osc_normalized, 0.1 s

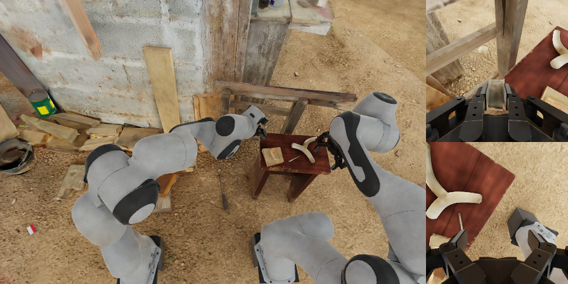R 271 -475 564, -9 16 -98, -90 -43 1, 85. L 444 -244 538, 46 -55 -69, -79 -62 -3, 22. Camera -160 -1 1376, 54 -3 -84, -3 -100 1

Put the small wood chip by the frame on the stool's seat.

[0.000, 0.000, 0.000, 0.000, 0.000, 0.000, -1.00, -0.009, -0.083, -0.064, -0.001, 0.000, -0.005, 0.99]
